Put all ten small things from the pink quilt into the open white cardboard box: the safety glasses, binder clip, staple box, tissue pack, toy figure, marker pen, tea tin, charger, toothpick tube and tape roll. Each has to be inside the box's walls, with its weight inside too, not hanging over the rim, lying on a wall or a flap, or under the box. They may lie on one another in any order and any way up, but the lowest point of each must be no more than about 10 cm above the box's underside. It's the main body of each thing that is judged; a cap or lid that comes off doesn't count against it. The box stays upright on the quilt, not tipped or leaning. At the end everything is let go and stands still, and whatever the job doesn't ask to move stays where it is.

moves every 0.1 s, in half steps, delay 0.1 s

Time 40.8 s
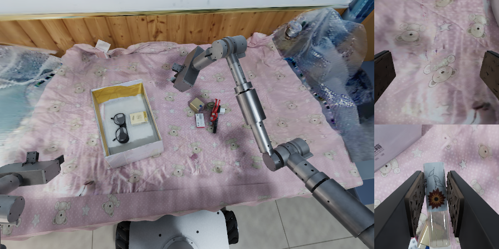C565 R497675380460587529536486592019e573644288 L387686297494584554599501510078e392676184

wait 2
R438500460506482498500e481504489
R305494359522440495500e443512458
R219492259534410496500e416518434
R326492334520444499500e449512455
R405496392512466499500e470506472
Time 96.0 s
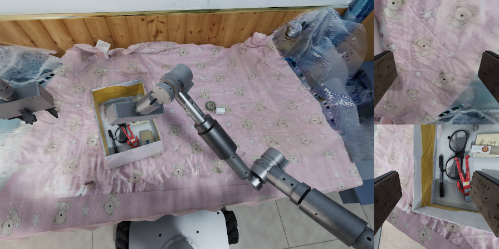C565 R452664326449585516583543536064e559647276 L380672332496600507406499467075e329601254

R517506513502504498500e511502509
R563522550507510490500e544510529
R624546588511518483500e589514554
R681572610514526473500e630518567
R720596601512528465500e656516562
R739608580509526460500e669510549
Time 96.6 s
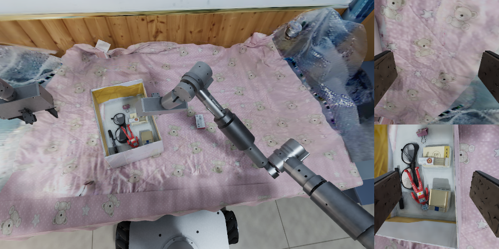C565 R480676342466590528593527526064e577650285 L380672332496600507406499467075e329601254

R735608551505522460500e662502533
R699590527500518466500e633496517
R630558510499510478500e584496505
R552522503501504492500e536498500
R512504503
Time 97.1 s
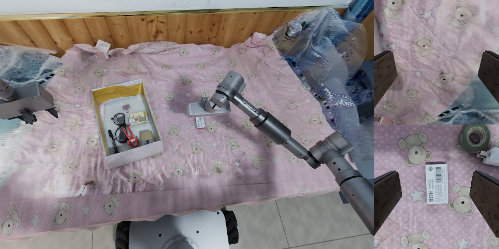C565 R527697353496594534599500512064e610651292 L380672332496600507406499467075e329601254

hold
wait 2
R498508506
R495518512502496500500
R497524510
R500526506502498500500e495522480
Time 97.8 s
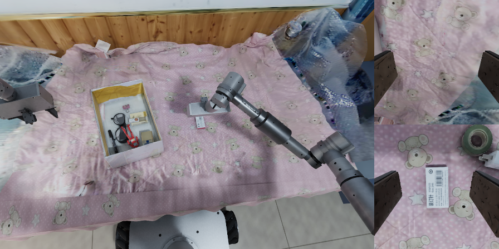C565 R527699354495594535599500513064e610651292 L380672332496600507406499467075e329601254

R500528504e494526476
R498528502502500500500
R500526502
R500526500502498500500
R500528500
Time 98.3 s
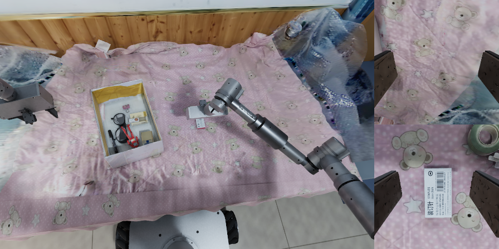C565 R526706355495593536599500514064e610655288 L380672332496600507406499467075e329601254

R500528500e497518482
R500528500e495520480
R500528498
R500528498
R500528500
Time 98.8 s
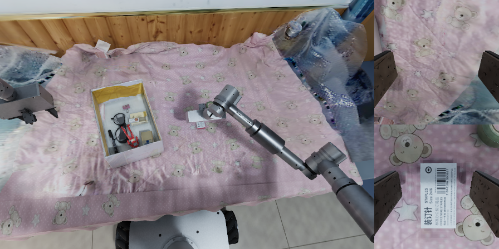C565 R526713355494593537599500515064e609658285 L380672332496600507406499467075e329601254

R502520500500498500495
R502512500500498500495
R500506500500500500492
R500502500500500500492e497506492
R500500500500500500492
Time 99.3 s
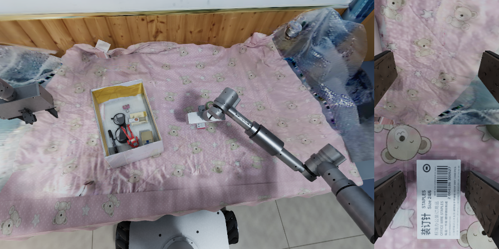C565 R526717355494593537599500516054e609659284 L380672332496600507406499467075e329601254

R500500498500500500492
R500500500500500500492
R500502500500500500492
R500500500500500500492
R500500500500500500492
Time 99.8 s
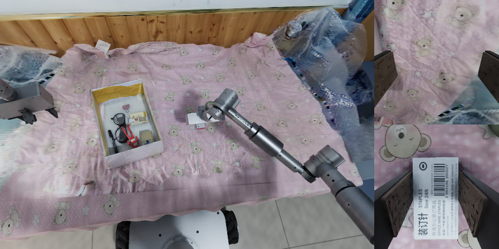C565 R526717355494593537599500516038e609660283 L380672332496600507406499467075e329601254

R500500500500500500492
R500500500500500500495
R500500500500500500495
R500452500500500500506
R500404500
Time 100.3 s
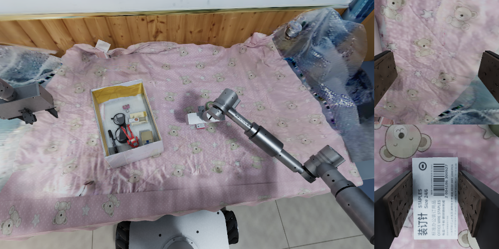C565 R526716354495593536599500516037e609659284 L380672332496600507406499467075e329601254

R478386495502484500500
R461392487502468500500
R441402478502464500500
R431408475502464500500e457478519
R426412471502462500500e447480515
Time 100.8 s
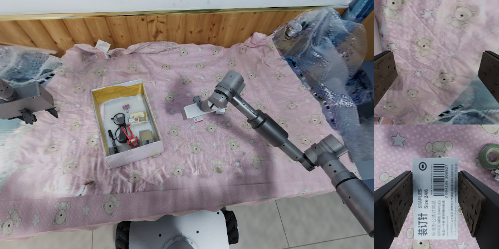C565 R517690351487593535593499537037e605652291 L380672332496600507406499467075e329601254

R424416469502464500500
R457452483502480500500
R488486495
hold
hold
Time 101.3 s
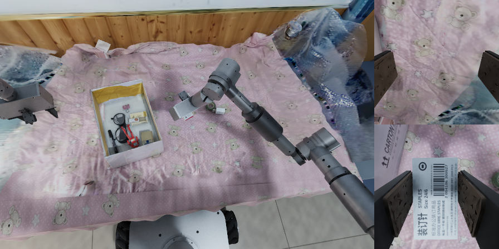C565 R505676346479592533584499555037e596648294 L380672332496600507406499467075e329601254

hold
R498500500500498500500e498500500
R488498497500492500500e492500499
R476496494500484498500e482500497
R468496492498478498500e472502494
R457496485498470498500e466502492
R449496481500466498500e461502489
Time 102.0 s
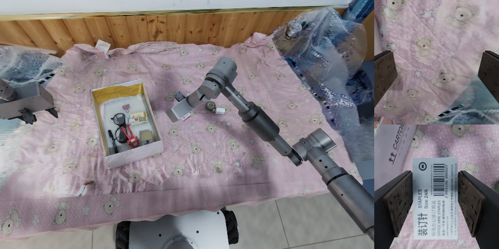C565 R501676345477593530575497566037e593648293 L380672332496600507406499467075e329601254

R441494476500462498500e455502487
R438496472500458498500e451502485
R436498468500454500500e451500483
R434500464500452500500e451500481
R434500460500454500500e449498479
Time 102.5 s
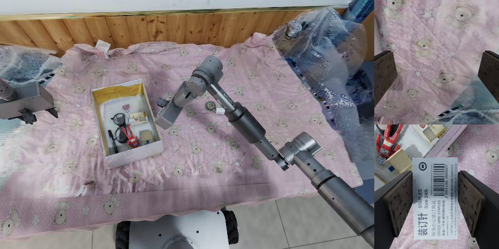C565 R486675338469593519544496590037e581648289 L380672332496600507406499467075e329601254

R437500456500454502500e451498479
R439502456502454502500e453498477
R445502456502458502500e457498477
R451502457502462502500e461498479
R456504461500466502500e467498482
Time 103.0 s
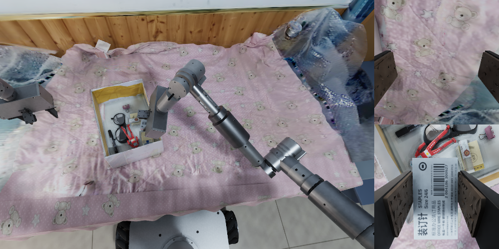C565 R470676327463593506503494600037e569648284 L380672332496600507406499467075e329601254

R464504466500472502500e473498484
R474502474502480502500e483500489
R485500485502490502500e492500493
R494500496e496500498
hold
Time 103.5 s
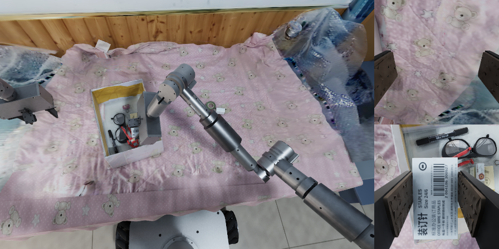C565 R464676321461592500484493599037e564647281 L380672332496600507406499467075e329601254

hold
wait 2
R497538514e506504502
R495610544e518510505
R501628550e520510505
R506566526e510504503
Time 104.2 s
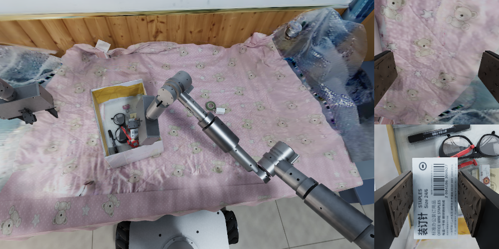C565 R462690325460592499484493598037e565648281 L380672332496600507406499467075e329601254

R502514504
hold
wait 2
R500510500
R500522500
R500526500
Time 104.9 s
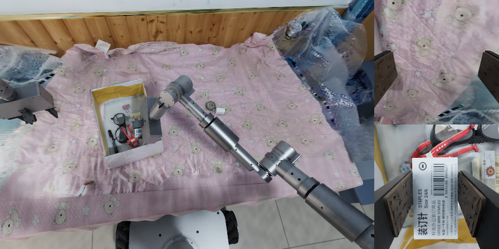C565 R463696328461592500484493599037e567649281 L380672332496600507406499467075e329601254

R502528500
R500520500e489508483
R500512500e487508481
R500506498498500500515
R500502498498500500515
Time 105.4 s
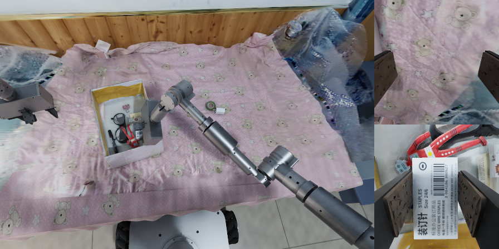C565 R463701328460592500484493599046e566651278 L380672332496600507406499467075e329601254

R500500500500500500505
hold
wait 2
R500450500
R500402500
R515386511502498502495
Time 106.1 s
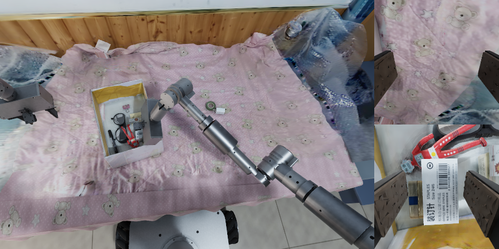C565 R463695327461592499484494599052e566650279 L380672332496600507406499467075e329601254

R539394519500500500495
R558406528e511484521
R568414533e515488519
R541454519
R512488507
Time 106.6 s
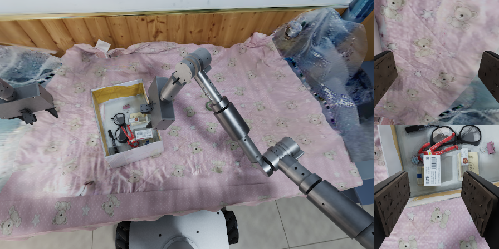C565 R474670333460592499484494599047e567645285 L380672332496600507406499467075e329601254

hold
hold
hold
R527516522500502500500e522508505
R601556577498510498500e575522521
R696602627494520494500e638536529
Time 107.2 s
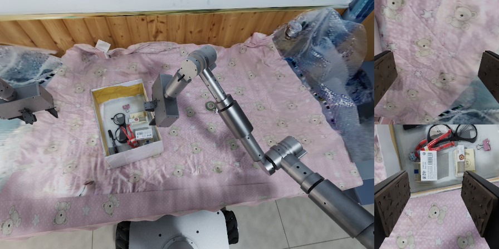C565 R479672336460592499485494599047e572646286 L380672332496600507406499467075e329601254

R777634642493528489500e685538522
R681584580495518492500e618522508
R685578558495516490500e617514496
R721586555497516490500e639514487
R700574541497518490500e619510482
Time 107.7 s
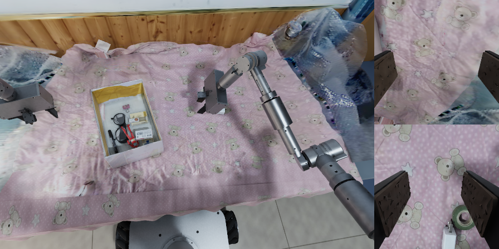C565 R533698362468595501501499600047e604652290 L380672332496600507406499467075e329601254

R579528511498506496500e549502491
R514504503
hold
hold
hold
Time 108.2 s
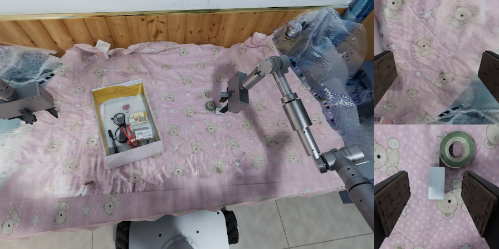C565 R552704366471596502507500600047e618653288 L380672332496600507406499467075e329601254

R502512500
R504522502
R504526502500502500500
R502526500
R500526498
R500526498
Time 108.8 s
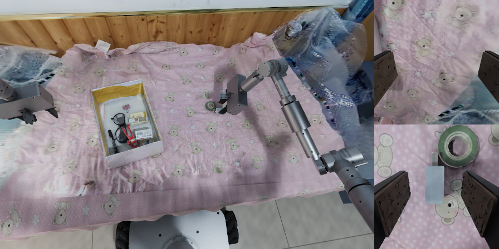C565 R552709366471596503508500600047e618654287 L380672332496600507406499467075e329601254

R500520500
R500514500
R500510500500502500495
R500510500500502500495
R500510500500500500492
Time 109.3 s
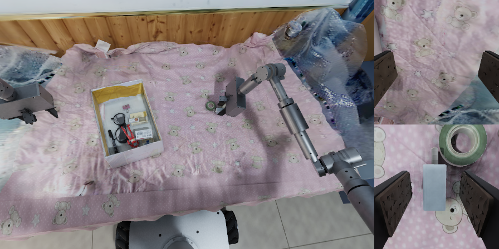C565 R552713366470595503508500600043e618655286 L380672332496600507406499467075e329601254

R500510500500500500492
R502506500500500500492
R502502498500500500492
R500500500500500500492
R500500500500500500492
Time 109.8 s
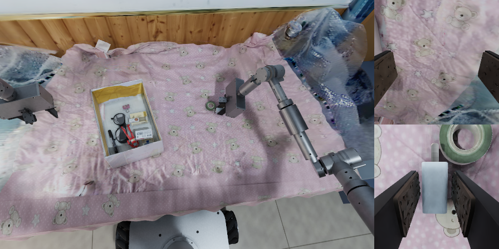C565 R552715366470595503508500600027e618656286 L380672332496600507406499467075e329601254

R500500500500500500492
R500500500500500500492
R500500500500500500492
R500500500500500500495
R500500500500500500495
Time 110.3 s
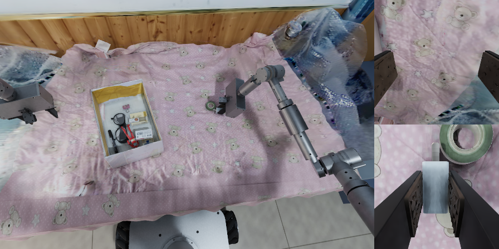C565 R552715366470596503508500600019e618655286 L380672332496600507406499467075e329601254

R500452500500500500506
R500404500
R474388498514494505500
R458392497527488510500
R440404492531486512500
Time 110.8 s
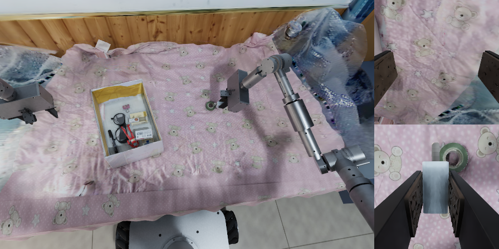C565 R549697366469595508505493600019e619653288 L380672332496600507406499467075e329601254

R431414489533486512500
R456452493520492507500
R488490497
hold
hold
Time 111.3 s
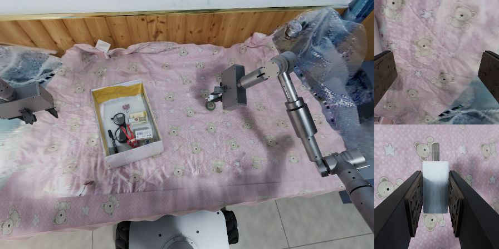C565 R538682364461589522498476597019e617655286 L380672332496600507406499467075e329601254

hold
R468496500e476498506
R378488494502500504500e417494519
R275472475508498507500e350486520
R209454441512494505500e309474512
R203446408516490503500e304462493
R248450395516488503500e337462477
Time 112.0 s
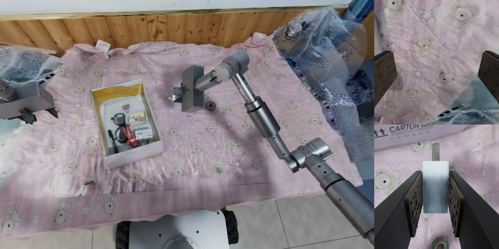C565 R491676357458587527499470596019e591652289 L380672332496600507406499467075e329601254

R341466419512492501500e397472477
R438486464506496500500e459488489
R488496493
hold
hold
